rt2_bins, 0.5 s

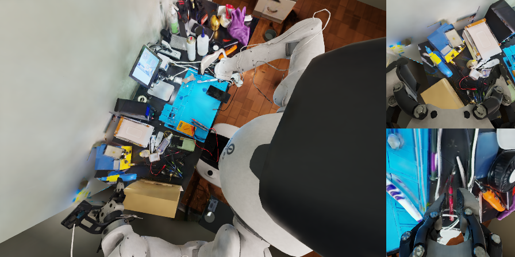R 326 -479 29, 32 -39 -86, 24 -85 47, 17. L 458 345 351, 78 -22 -58, -28 -96 -1, 120. Camera 236 33 895, 5 -10 -99, -90 -44 0

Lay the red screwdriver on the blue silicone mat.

0 130 125 123 128 127 130 221 128 128 128 128 128 128 0
